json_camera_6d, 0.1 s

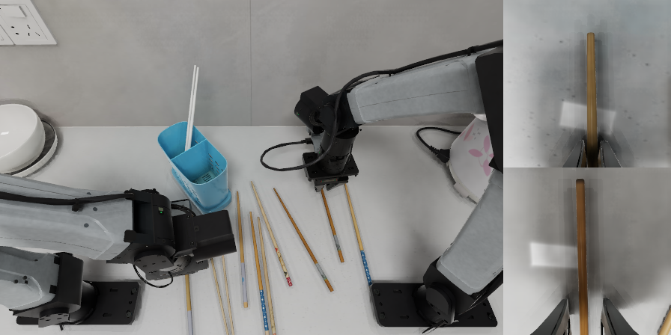R 162 42 647, 2 59 81, 99 -11 5, 23. L -132 180 554, -5 38 92, 98 -16 12, 11. Camera 572, -1 -56 -83
{"right": {"position": [0.162, 0.042, 0.647], "rotation": [-0.116, -0.802, 0.586, 0.993, -0.105, 0.053], "gripper": 0.023}, "left": {"position": [-0.132, 0.180, 0.554], "rotation": [-0.191, -0.911, 0.367, 0.980, -0.157, 0.119], "gripper": 0.011}}

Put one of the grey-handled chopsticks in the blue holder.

{"right": {"position": [0.161, 0.042, 0.655], "rotation": [-0.110, -0.808, 0.578, 0.994, -0.099, 0.051], "gripper": 0.023}, "left": {"position": [-0.131, 0.180, 0.555], "rotation": [-0.199, -0.909, 0.367, 0.979, -0.166, 0.121], "gripper": 0.001}}
